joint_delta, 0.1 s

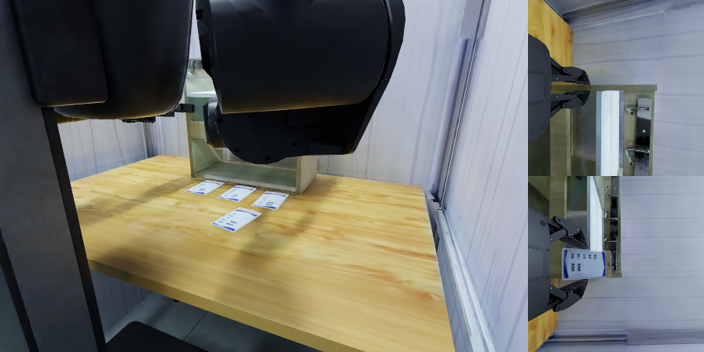R joints 44 -30 19 -136 -1 -14 -32, 350 -171 299, 100 3 9, 4 -100 -1, 73. L joints 29 22 -15 -135 13 12 27, 434 179 238, 99 -1 -12, -1 -100 0, 13. Camera -373 -448 329, 87 39 -31, 41 -91 0

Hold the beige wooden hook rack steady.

R491502500507496505502460 L500500500500500500500487
